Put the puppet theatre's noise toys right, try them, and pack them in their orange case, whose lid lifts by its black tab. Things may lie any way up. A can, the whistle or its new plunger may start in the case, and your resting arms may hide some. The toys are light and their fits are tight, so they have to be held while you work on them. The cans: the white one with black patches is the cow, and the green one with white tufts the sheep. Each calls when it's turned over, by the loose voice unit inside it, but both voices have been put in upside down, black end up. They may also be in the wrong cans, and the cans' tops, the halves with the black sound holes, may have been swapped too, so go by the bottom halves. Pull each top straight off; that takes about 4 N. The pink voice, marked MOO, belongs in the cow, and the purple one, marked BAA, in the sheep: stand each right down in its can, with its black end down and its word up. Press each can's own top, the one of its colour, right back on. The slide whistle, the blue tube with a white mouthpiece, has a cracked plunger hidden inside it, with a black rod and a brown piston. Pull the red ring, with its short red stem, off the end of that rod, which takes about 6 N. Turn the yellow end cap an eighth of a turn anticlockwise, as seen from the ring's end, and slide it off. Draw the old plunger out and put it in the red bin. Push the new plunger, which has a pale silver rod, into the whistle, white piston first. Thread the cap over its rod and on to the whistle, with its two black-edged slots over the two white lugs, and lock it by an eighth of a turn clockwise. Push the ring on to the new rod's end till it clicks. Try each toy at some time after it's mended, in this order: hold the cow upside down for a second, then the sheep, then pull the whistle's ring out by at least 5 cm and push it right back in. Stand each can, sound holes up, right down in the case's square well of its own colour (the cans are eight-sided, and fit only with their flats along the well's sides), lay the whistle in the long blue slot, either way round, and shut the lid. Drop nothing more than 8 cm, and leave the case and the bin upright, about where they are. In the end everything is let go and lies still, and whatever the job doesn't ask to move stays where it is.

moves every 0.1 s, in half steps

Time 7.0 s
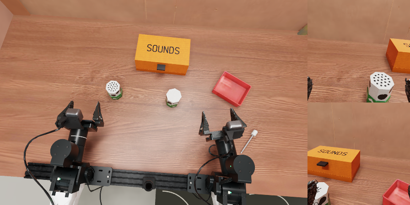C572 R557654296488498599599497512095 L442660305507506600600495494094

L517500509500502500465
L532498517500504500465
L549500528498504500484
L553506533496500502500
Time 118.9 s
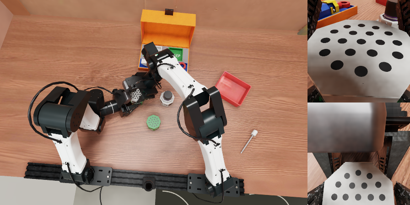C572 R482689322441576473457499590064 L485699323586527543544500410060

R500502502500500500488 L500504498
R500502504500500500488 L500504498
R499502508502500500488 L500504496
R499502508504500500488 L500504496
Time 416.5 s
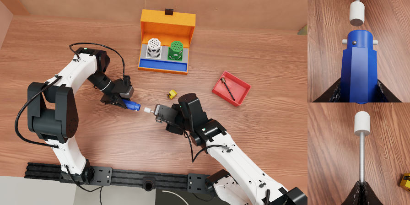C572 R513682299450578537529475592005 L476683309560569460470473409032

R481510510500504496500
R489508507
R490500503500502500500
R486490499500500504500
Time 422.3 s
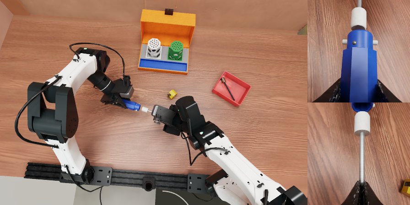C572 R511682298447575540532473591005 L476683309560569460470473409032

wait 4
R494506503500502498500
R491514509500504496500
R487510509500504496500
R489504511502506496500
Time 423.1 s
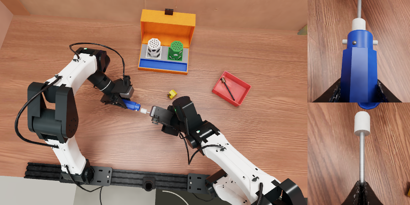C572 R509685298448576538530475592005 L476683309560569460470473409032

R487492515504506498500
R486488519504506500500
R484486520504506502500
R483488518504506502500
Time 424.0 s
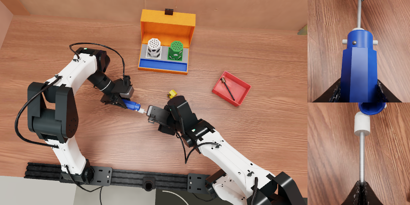C572 R507686299449577538530475592005 L476683309560569460470473409032

R493470511507502505500
R493470511507502507500
R493470511507502507500
R493470511507502507500
R493470509507502505500
R491470509507502505500
R493470509507502507500
R493470511509502507500
R493470511507502505500
R493470511507502505500
R493470511507502507500
R493470511507502507500
R481468518510502505500
R470466523512504505500
R462464527512504505500
R457466532511506507500
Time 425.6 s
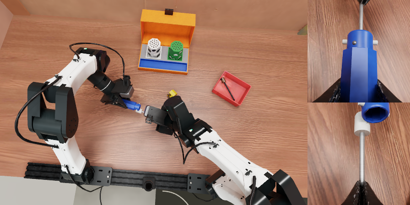C572 R504685299449577538529473592005 L476683309560569460470473409032

R457466534509506507500
R457464534509506507500
R453460536511506509500 L506496499
R449456537511506511500 L512494497
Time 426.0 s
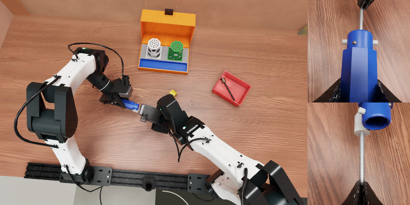C572 R500686301450578538528474592005 L475683310560570461470474408032

R447454537511506511500 L512494497
R451458534511508511500 L504498498
R455460534511508509500
R457460534509508509500
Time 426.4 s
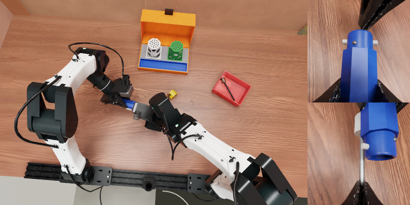C572 R494686302450578538528473592005 L477682310562568461470474408032

R467460533509508509500
R476460528509508509500 L498502496
R482462524507506509500 L498502498
R484464520505506510500
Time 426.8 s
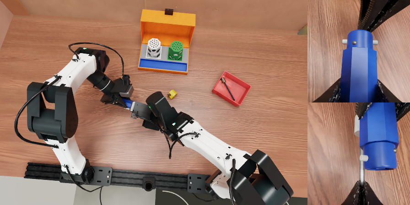C572 R492686303450578537528474592005 L477682310562568461470474408032

R484462520505506510500 L498502498
R486464519507506509500 L498502498
R484464522507504511500 L498502498
R484464520507504511500 L496502498
R484464520507504509500 L496502498
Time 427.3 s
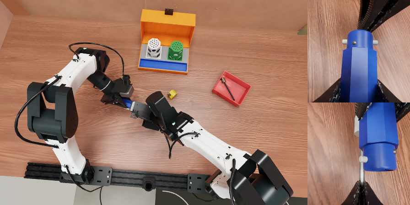C572 R492686303450578537528474592005 L477682309561568460470474408032

R484464520507504509500 L496502500
R484464520507504509500 L496502500
R484464520507504509500 L496502500
R484464520507504509500 L496502500
R484464520507504509500 L496502500
R484466520507504509500 L496504500
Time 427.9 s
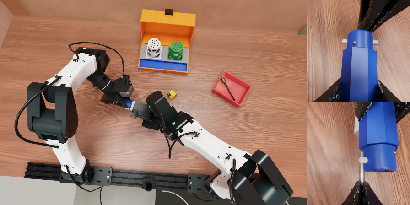C572 R492685303450578537529475592005 L477682310561568460470474408032

R485468517509504509500 L496506498
R487468515509502509500 L496506498
R487470517509502507500 L496506496
R487470517509502507500 L496506496
R487470517509502507500 L496506496
R487470517509502507500 L496506496
R487470517509502507500 L496506496
R487470517509502507500 L496506496
R489472515507502507500 L496508496
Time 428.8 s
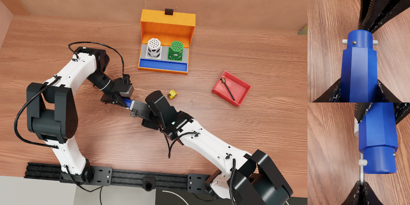C572 R492685303449578537529475592005 L477681310562568461470474408032

R491474515507502507500 L496508496
R491476513507502507500 L498508496
R491476511507502505500 L498508496
R491476511507502505500 L498508496
R491476513507502505500 L498508496
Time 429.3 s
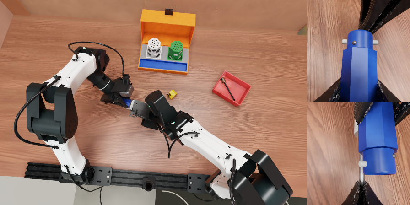C572 R491684303449578537530475592005 L477681310562568461470475408032

R493476513507502505500 L498508496
R491476513507502505500 L498508496
R491476511507500505500 L498508496
R491478513507500505500 L498508496
R493478513508500505500 L498508496
R493478511507500505500 L498508496
R493478511507500505500 L498508496
R505484510506500503500 L498508496
R517492511506500501500 L498508496
R525498506504500500500 L498508496
R534504499502500498500 L498508496
R552504493 L498508496
R569504486 L498508496
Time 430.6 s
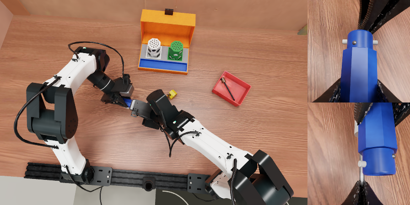C572 R492684304448577536528475593005 L477681310562568461470475408032

R584506478 L494510497
R592510474 L486512499499502506490
R594516470499504494500 L482516500501502508490
R591522466497502492500 L480516500501502510490
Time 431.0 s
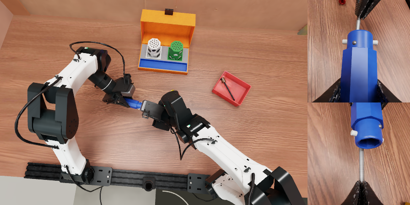C572 R502680303447574541532473591005 L479680310564566461469475408032

R587522466495500490500 L480518498499502510490
R580528455491496489500 L484514499499500508490
R563542444485490485500 L494504505
R552550447480490482500 L501498508499496494490
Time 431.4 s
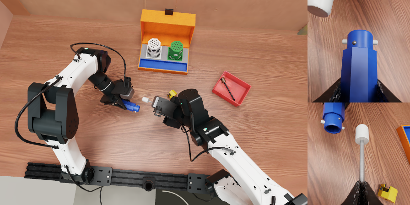C572 R510672305446570548535467587005 L476683308557571459468473409032

R528556453478492482500 L505496508499494492490
R511552463480494484500 L507494509499494490490
R499552468483494485500 L507494509497494490490
R499566466480496484500 L509494509499492490490
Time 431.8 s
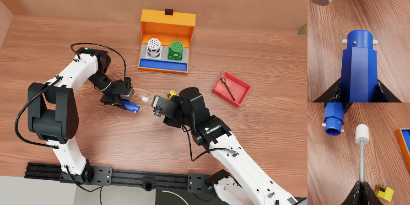C572 R510669304446570548533466588005 L475683308556572459467473409032

R507576463476498482500 L509494509499492490490
R517576464476500482500 L509492509499492490490
R519570466479498486500 L507490509499492490490
R519570462477496488500 L507490509499492490490
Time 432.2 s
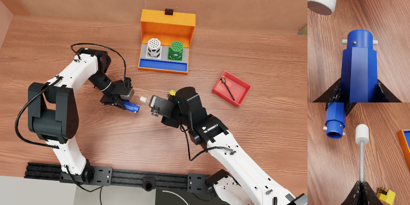C572 R509669305447570547533466588005 L475684308556572458467473409032

R519572460477496488500 L509490509499492490490
R519572460477496488500 L509490509499492490490
R519572460477496488500 L509490509499492490490
R519572460477496486500 L509490509499492490490
R519572460477496486500 L509490509499492490490
R519572460477496486500 L509492509499494490490
R519572460477496486500 L509492507499494492490
R519572460477496486500 L507494507499496494490
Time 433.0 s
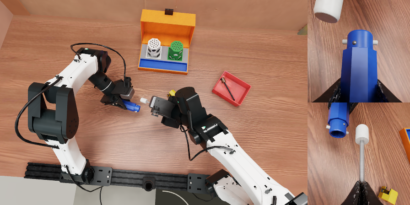C572 R509671304447572545532468589005 L476683308558570459468473409032

R517564464481496490500 L505496506500496496490
R513552471485496491500 L503496506
R510536477489496493500 L503496506
R508528481493496495500 L503496506
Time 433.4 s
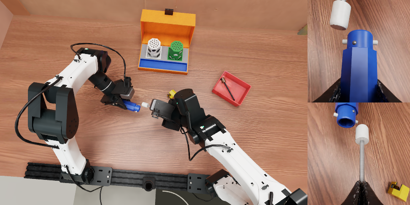C572 R510675302449575541531472591005 L476683308558570459468473409032

R509524483494498497500 L503496506
R509524483494498497500 L503496506
R507524483493498495500 L503496506
R509524483493498495500 L501498506
